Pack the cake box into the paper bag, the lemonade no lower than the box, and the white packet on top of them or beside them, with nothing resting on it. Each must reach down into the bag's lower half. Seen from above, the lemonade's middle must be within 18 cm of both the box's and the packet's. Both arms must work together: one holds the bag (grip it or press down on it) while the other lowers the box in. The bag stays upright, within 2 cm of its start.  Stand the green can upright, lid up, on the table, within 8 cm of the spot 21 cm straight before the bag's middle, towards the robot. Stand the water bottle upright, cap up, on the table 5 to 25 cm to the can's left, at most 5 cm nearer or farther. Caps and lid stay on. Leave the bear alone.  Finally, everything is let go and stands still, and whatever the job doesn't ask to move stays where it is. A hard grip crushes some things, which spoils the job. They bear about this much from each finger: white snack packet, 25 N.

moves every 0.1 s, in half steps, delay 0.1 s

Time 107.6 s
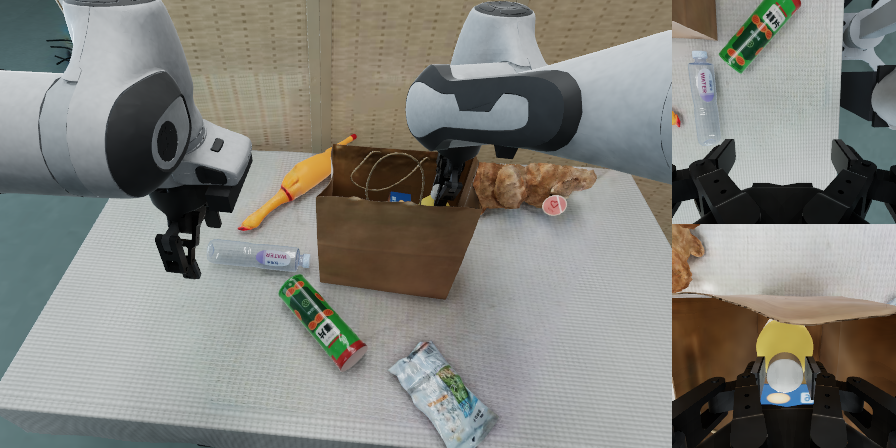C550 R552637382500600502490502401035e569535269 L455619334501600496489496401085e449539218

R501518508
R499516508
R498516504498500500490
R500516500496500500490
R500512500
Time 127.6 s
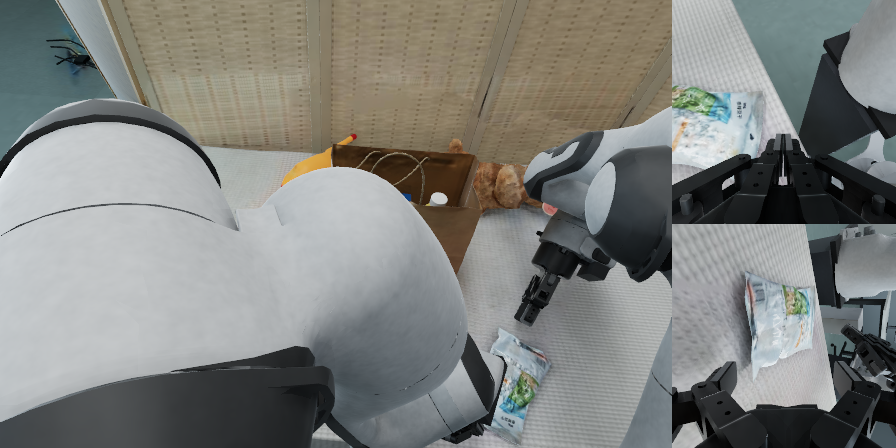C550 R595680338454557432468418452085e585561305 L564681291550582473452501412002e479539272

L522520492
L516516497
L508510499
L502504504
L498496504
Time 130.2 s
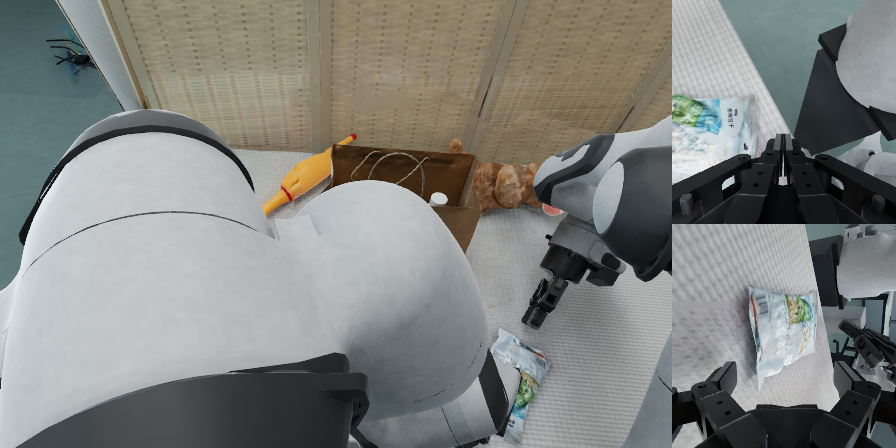C550 R599681336452558434465418454085e587561305 L567685289543586473446500416002e483541273

R487518481 L527556516509504513499
R476520478 L522554524505500508499
R472522476 L520548531502500506499
R474518480 L520538529
R479512483 L520530525
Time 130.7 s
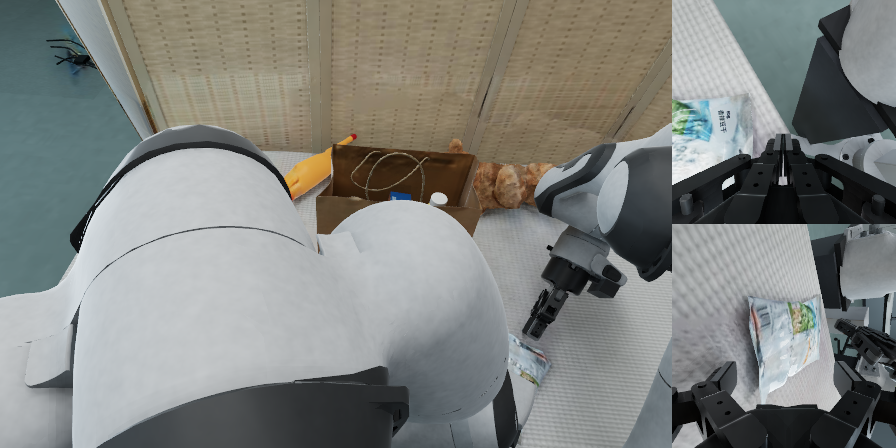C550 R599685332452558434464418455085e588560305 L568689288536590474444499417002e487544274

R483506491 L518526521
R488502497 L515522519
R488500499 L515522519
R488500499 L515522519
R486500495 L513522515
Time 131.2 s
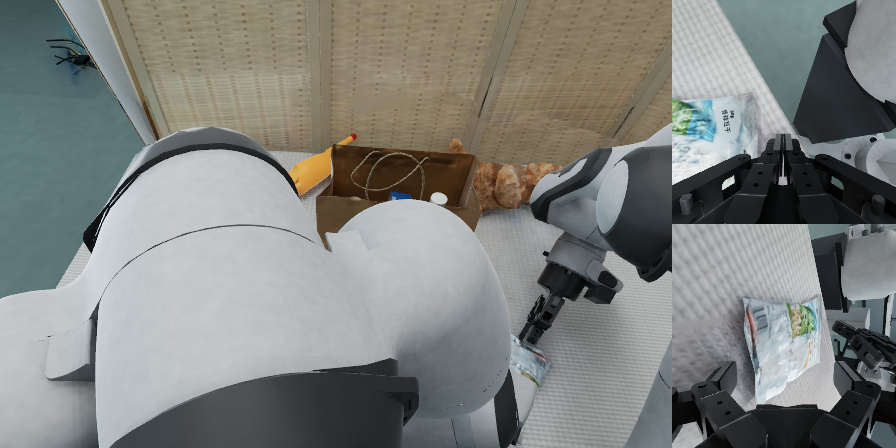C550 R597686330452558434464418455085e587560304 L570690290536590475443500418002e489545275

R481500491 L509518511
R479498485 L506510506
R475496482 L502502502
R472492480 L500496500
R470488478 L498492498
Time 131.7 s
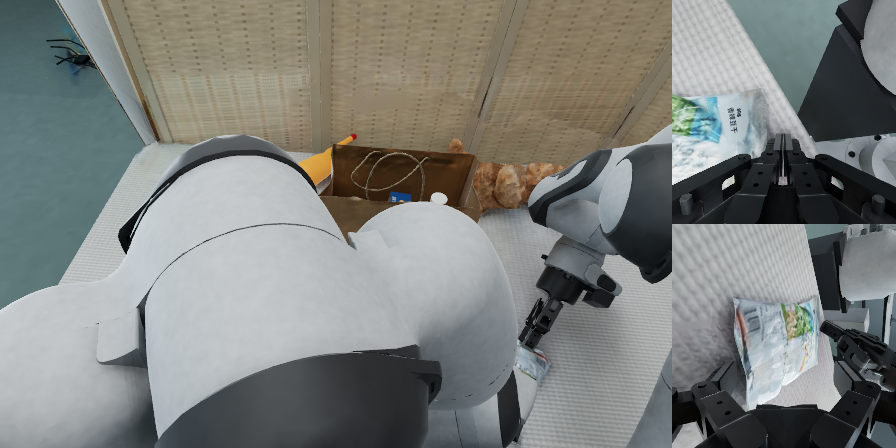C550 R596686327452557434465418455085e586558303 L571694291535590475444499417002e491547277

R470484476 L496492498
R468482474 L496492498
R468480472 L496492498
R468478470 L496492498
R468476470 L496492498
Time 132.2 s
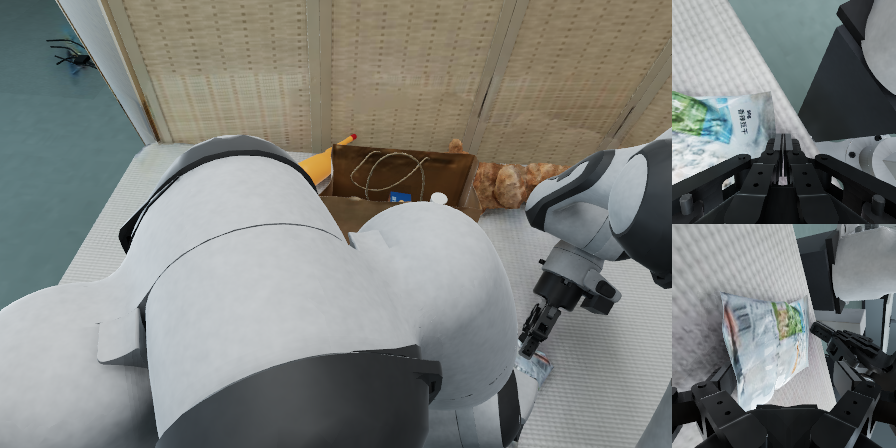C550 R592684323452558434465418454085e585554299 L571694291535590475444499417002e491547277

R470474472 L496494498
R476480480 L496494496
R479482483 L494496496
R483484485 L494498496
R485484487 L494500496
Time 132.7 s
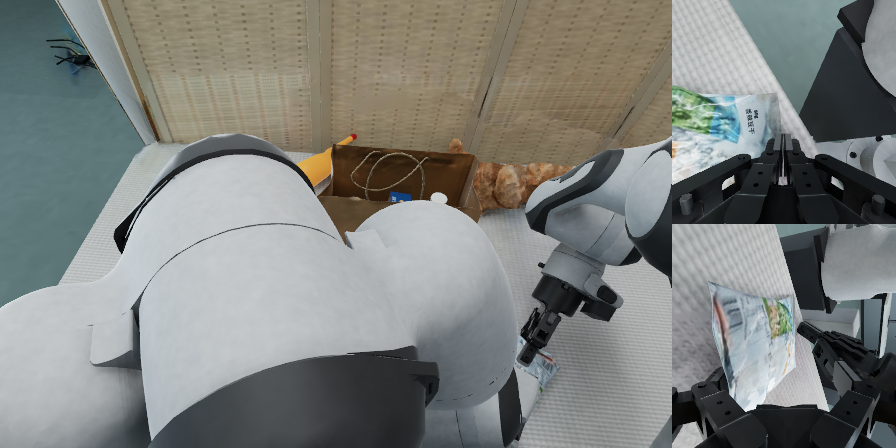C550 R588680319451558434466418453085e583550295 L571693292535590476444500417002e491547277

R487486491 L496500496
R487486491 L498500496
R487486491
R487486489
R489488491
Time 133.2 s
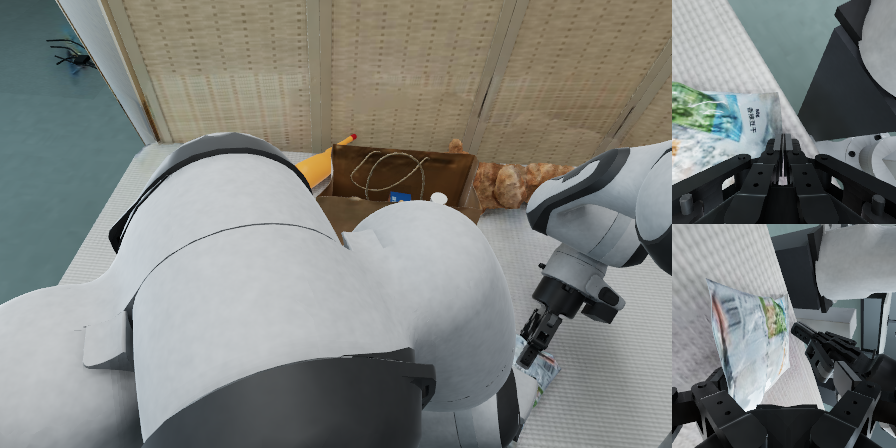C550 R587678317451558435467418453085e583548292 L571693291535590476444500417002e490546276

R491492493
R494494496498504498460
R496496496498504498460
R496498498498504498460
R496498498496504498460
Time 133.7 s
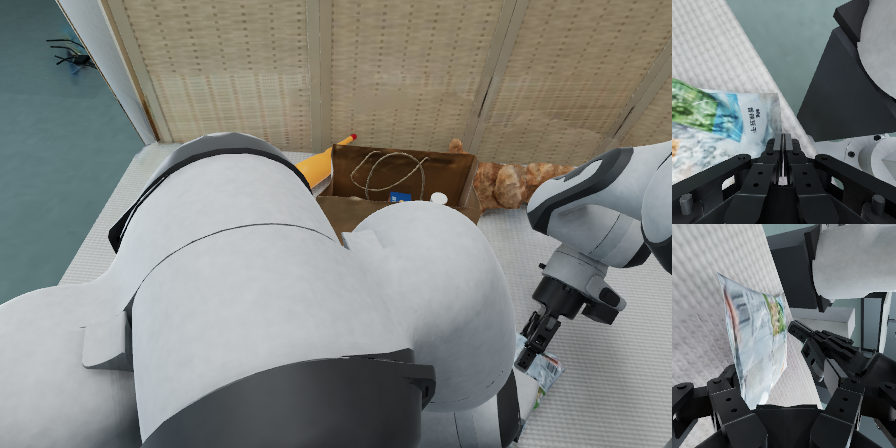C550 R586677316451558435467418453053e583547291 L571692291535590475444499417002e490546276

R496498498498502498476
R494498498498502498484
R494498500 L500502504
R494498500 L500502504
R498498502 L500502502
